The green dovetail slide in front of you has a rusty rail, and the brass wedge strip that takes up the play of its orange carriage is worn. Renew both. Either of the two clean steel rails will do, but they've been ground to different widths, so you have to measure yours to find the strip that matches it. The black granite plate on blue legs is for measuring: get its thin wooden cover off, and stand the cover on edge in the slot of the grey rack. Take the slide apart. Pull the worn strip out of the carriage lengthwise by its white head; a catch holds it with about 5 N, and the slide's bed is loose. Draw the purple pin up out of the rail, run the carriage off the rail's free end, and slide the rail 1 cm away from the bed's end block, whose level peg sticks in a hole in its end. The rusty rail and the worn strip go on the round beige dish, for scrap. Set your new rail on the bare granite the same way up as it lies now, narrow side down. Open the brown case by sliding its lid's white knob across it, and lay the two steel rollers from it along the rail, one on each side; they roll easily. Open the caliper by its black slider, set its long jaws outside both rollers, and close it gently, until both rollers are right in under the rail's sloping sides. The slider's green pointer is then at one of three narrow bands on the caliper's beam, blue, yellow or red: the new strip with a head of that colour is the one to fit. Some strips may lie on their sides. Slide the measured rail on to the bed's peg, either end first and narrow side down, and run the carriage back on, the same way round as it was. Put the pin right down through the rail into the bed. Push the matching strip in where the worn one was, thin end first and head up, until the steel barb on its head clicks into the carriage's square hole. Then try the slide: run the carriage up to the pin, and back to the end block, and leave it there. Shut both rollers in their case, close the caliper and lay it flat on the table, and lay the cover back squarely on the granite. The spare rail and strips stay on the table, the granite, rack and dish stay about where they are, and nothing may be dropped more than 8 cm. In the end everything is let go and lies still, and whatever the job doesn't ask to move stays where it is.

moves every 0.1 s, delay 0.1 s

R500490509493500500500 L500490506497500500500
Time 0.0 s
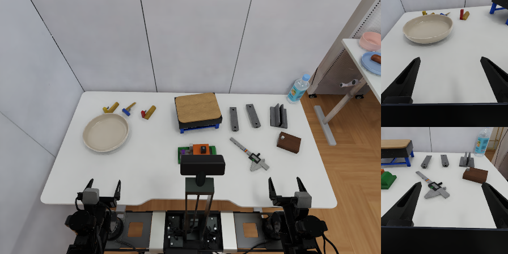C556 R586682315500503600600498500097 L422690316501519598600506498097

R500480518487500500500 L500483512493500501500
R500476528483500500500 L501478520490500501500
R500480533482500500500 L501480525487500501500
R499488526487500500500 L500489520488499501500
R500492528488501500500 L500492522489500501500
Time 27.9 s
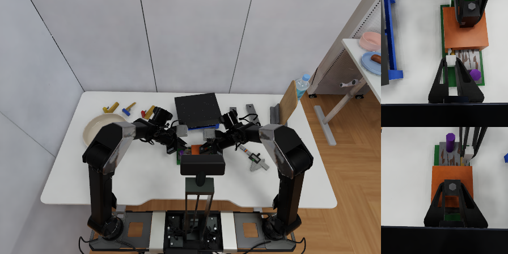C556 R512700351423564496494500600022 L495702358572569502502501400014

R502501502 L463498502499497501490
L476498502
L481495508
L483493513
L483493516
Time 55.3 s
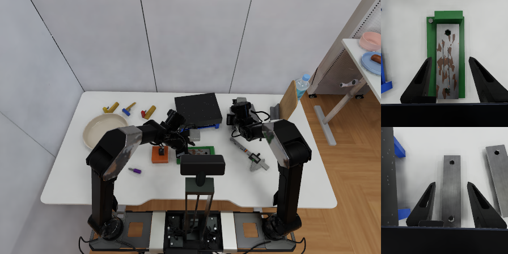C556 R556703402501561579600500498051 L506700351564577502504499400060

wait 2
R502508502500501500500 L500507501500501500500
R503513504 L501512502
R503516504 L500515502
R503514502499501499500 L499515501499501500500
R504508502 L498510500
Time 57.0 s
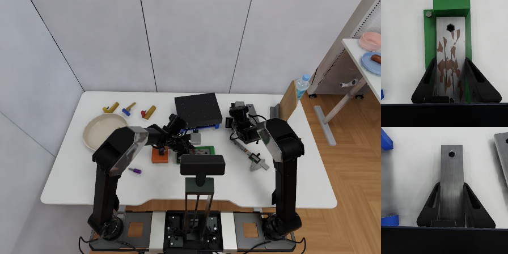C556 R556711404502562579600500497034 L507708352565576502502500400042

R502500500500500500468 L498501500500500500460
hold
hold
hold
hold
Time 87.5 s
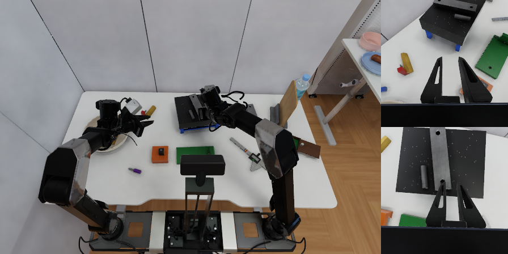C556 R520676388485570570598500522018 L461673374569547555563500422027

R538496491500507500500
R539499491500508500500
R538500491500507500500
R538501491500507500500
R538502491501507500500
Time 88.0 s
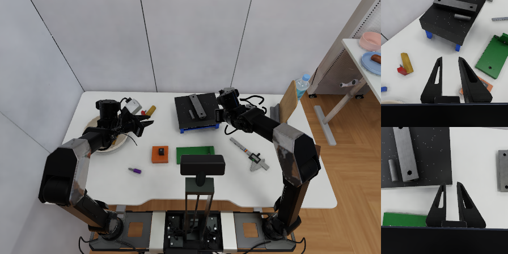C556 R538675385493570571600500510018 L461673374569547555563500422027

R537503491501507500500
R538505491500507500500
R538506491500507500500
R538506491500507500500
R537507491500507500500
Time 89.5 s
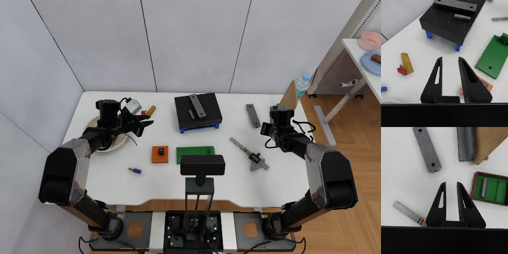C556 R589687374518569570597500474018 L461673374569547555563500422027

R530517492499507499500
R527517493499506499500
R523516494500505500500
R520515494499504500500
R515511496499503500500
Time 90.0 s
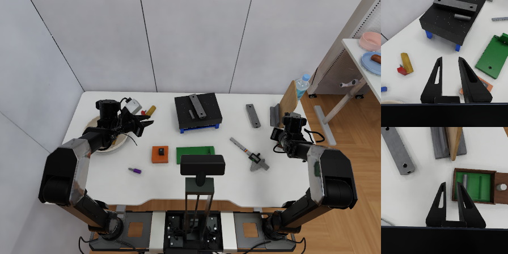C556 R603695371526569567593500464018 L461673374569547555563500422027

R512509497500503500500
R510507498
R508507497
R507506498499501500500
R507505498499502500500
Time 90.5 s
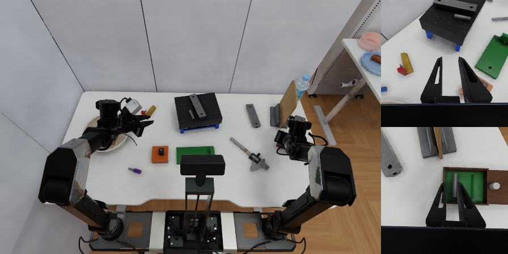C556 R608699370528569566592501460018 L461673374569547555563500422027

R507505499
R507505498500501499500
R505505498
R502503499
hold
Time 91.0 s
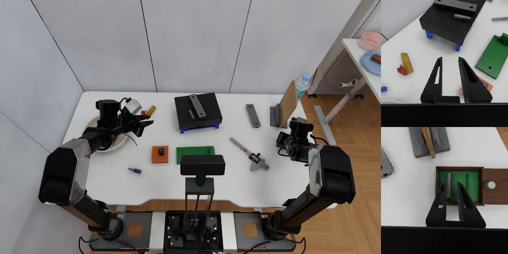C556 R611701369530569565591500458018 L461673374569547555563500422027

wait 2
R499508502
R499514503500500500500
R498518502
R498515501
R498509501
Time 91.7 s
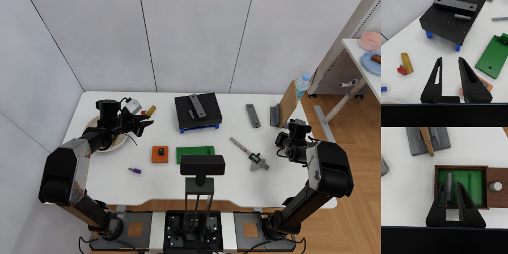C556 R612705370530569566591500458018 L461673374569547555563500422027

R498507500
R498507500
R498509500
R498509500
R498509500
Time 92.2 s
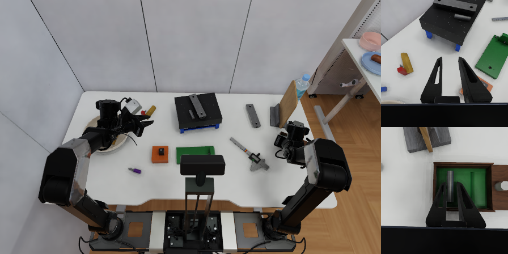C556 R612709370530569565591500458018 L461673374569547555563500422027

R498506500
R498504500500500501482
R498501500500500501482
R498502499500500500490
R498501499500500500490
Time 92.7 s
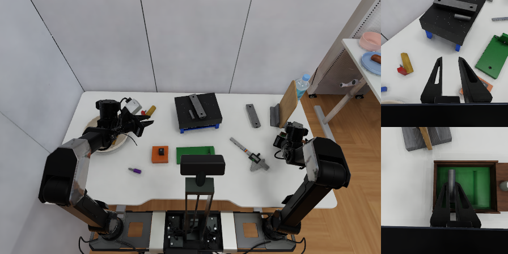C556 R612710371530569566591500458011 L461673374569547555563500422027

R498502499499500500490
hold
hold
hold
hold
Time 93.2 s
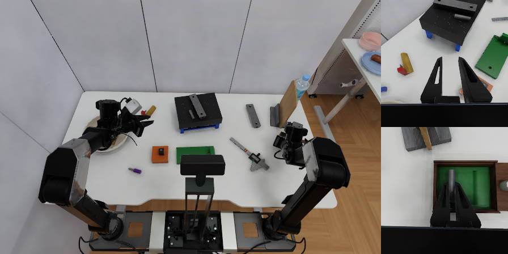C556 R612710371531569566591500457011 L461673374569547555563500422027

R499488500
R500475501
R489463505502497500490
R479455512504494499490
R465455516504490499490
R459457517504488499490
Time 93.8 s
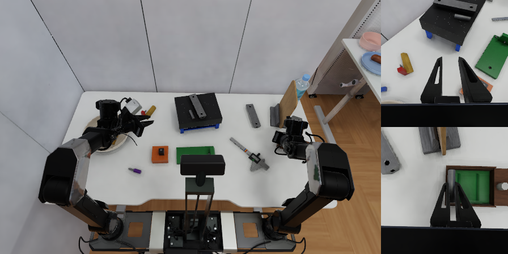C556 R605700371526572565593500463011 L461673374569547555563500422027

R460464516503489500490
R465471514503491500490
R468476514503491500490
R467479513502491500490
R466480514502492500490
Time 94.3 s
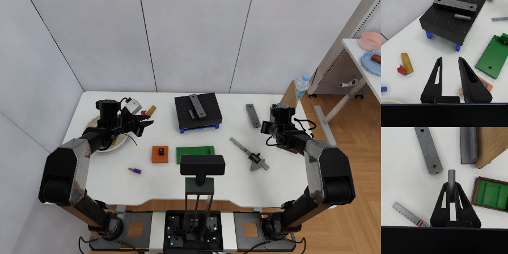C556 R589688377515571569598500478011 L461673374569547555563500422027

R465483514502492499490
R464484514502491499490
R464486514502491500490
R465486514502492500490
R464487514502492500490
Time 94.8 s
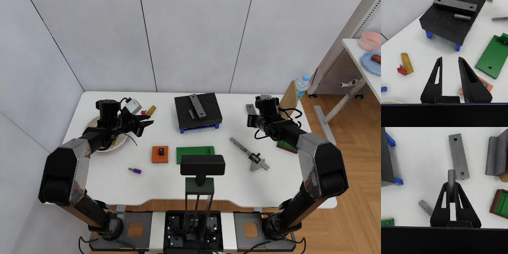C556 R570681383504570571600500494011 L461673374569547555563500422027

R463488514502492500490
R464489514502492500490
R464491513502491500490
R463492514502491500490
R463493514502491500490
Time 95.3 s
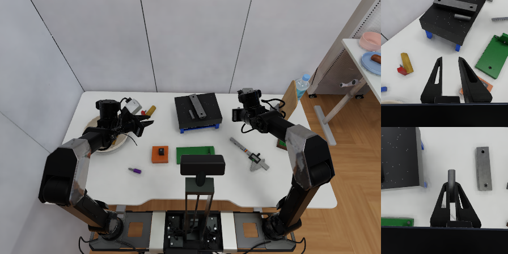C556 R553678388494570571600500508011 L461673374569547555563500422027

R462495514502491501490
R462498513501491501490
R466499512501492500490
R469501512502493500490
R474502511502494500490
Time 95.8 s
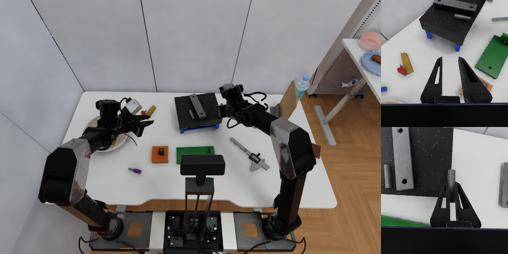C556 R535679393484570570598500522011 L461673374569547555563500422027

R478503509502495500490
R484501508502496501490
R487499507502497501490
R489498506502498500490
R490497505502498500490
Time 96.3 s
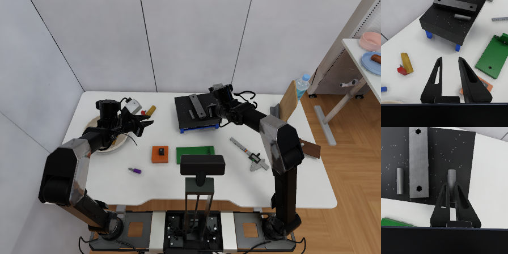C556 R526682396479570568596500529011 L461673374569547555563500422027

R492498504501498500490
R494498505501498500490
R494498505
R493498504502498501490
R494498503
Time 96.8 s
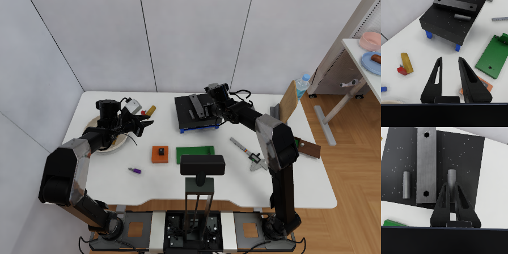C556 R523683397477570567595500532011 L461673374569547555563500422027

R497496503
R500495503
R501495503
R501495502
R501495502
R501496502
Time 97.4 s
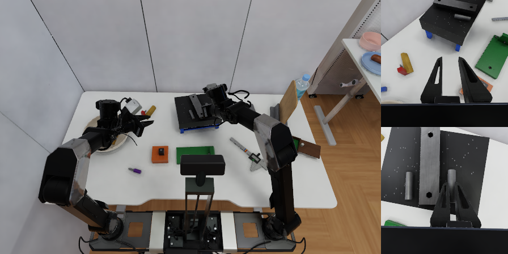C556 R521683398476570567594500533011 L461673374569547555563500422027

R501497502
R501497501
R500498501
R500498500
hold
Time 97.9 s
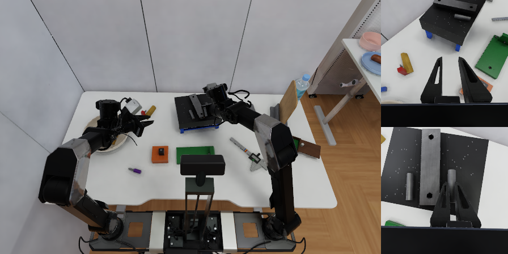C556 R521682398476569568594500533011 L461673374569547555563500422027

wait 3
R501506501
R503510501
R503512501
R504512501
R503508501
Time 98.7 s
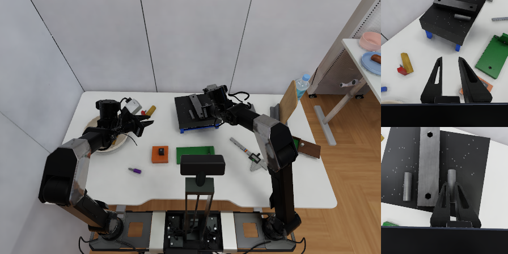C556 R521684398475569568594500534011 L461673374569547555563500422027

R502508501
R501509501
R501510501
R502510500
R502508500499500499514
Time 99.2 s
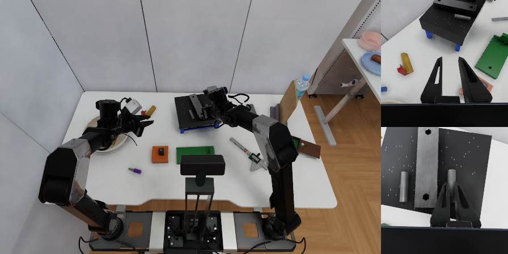C556 R521686399475568569594501533011 L461673374569547555563500422027

R502505500499500499508
R501503501499500499505
R501503501
R501503500
R502504500
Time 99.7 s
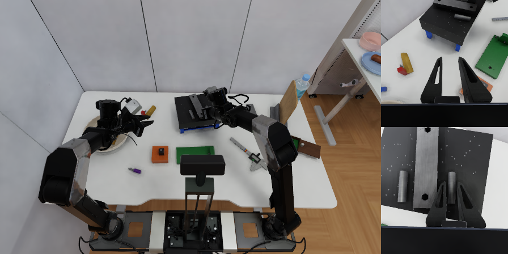C556 R521687399475568569594500534018 L461673374569547555563500422027

R501502500
hold
hold
hold
hold
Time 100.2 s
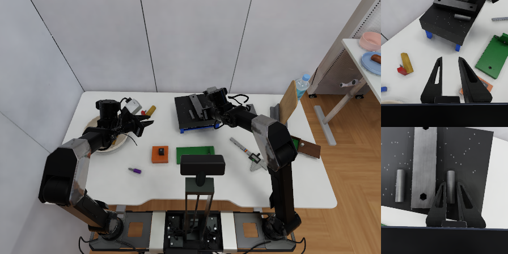C556 R522688399476569568594500534018 L461673374569547555563500422027

R500491500
R499481500
R504473496501500501505
R509471491501499501505
R518481482500497500514
R525492477500496500512
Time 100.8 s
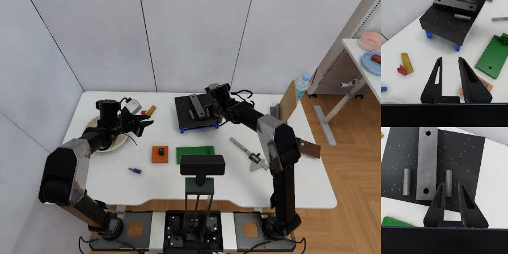C556 R524681396475570567594500535025 L461673374569547555563500422027

R528501474499496500507
R529505474498496499500
R529506474499496499500
R528506475499496500500
R527508474499496500500
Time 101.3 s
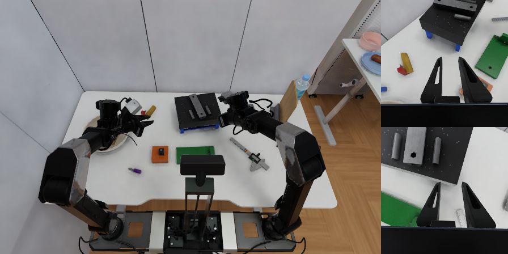C556 R536682384470572563590499543034 L461673374569547555563500422027

R528509475499497499500
R527510475499497499500
R526510476499496500500
R526511475499496500500
R527511476499497499500
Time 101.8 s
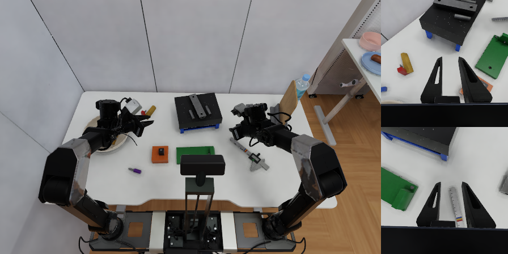C556 R548687372466574558586499551034 L461673374569547555563500422027

R527512476499497499500
R527512476499497500500
R526512476499497500500
R526512476499497499500
R527512476499497499500
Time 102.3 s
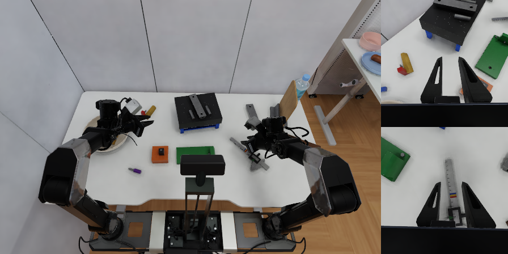C556 R561694360463576554582499558034 L461673374569547555563500422027

R527512476498498500500
R527512475498498500500
R527512474498497499500
R524510478
R522508481499499500500
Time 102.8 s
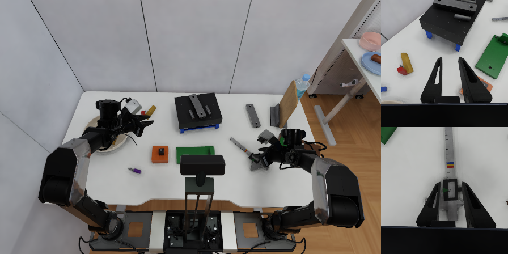C556 R571699350460577549577499564034 L461673374569547555563500422027

R519507483499498500500
R518506485498500500500
R513504489
R510504491499500500500
R508503492
